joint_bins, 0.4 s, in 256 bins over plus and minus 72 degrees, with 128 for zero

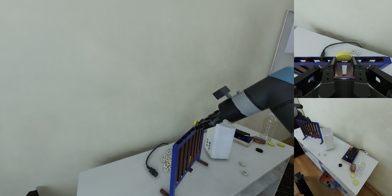R joints -188 -82 154 -201 -67 -25, 434 168 262, 63 30 -71, 43 -90 0, 29. Camera 111 525 503, 90 -34 -28, -36 -93 0

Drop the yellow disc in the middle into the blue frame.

128 128 128 128 128 128 125
